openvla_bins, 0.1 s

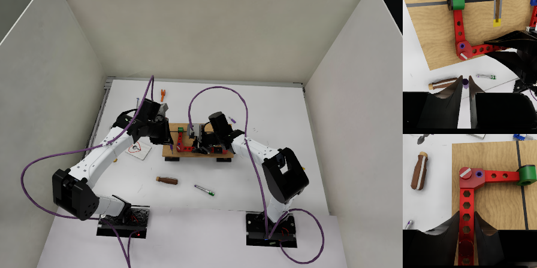R -36 64 967, -86 22 47, 4 -87 49, 22. L -128 31 898, 42 10 90, 91 -10 -41, 9. Camera 984, 0 -47 -88

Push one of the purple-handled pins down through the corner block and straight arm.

128 128 128 128 129 128 30 127 128 125 145 133 135 0
